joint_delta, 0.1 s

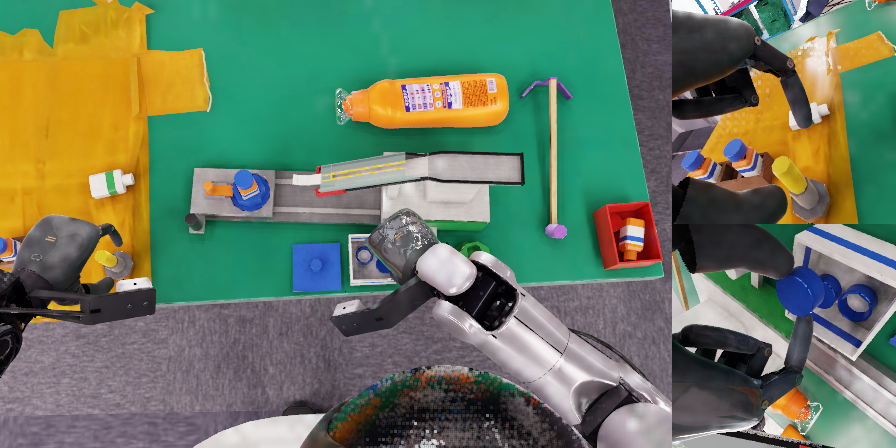R joints -19 -13 49 -100 64 48 14, 313 -72 61, 7 -1 -100, 80 59 5, 27, tips 26 125 113, 34 127 152, 23 95 76, -2 102 77, -25 106 74. L joints 12 50 -5 -116 -34 -29 5, 308 335 133, 6 -16 -99, -98 16 -9, 46, tips 48 -119 121, 49 -138 149, 20 -97 66, 0 -104 68, -17 -108 66. Camera 145 9 985, 24 0 -97, -1 -100 0

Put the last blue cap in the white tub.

R501500505516504486497496t500500500i500500500m500500500r500500500 L500500500500500500500504t500499499i500501500r500500500
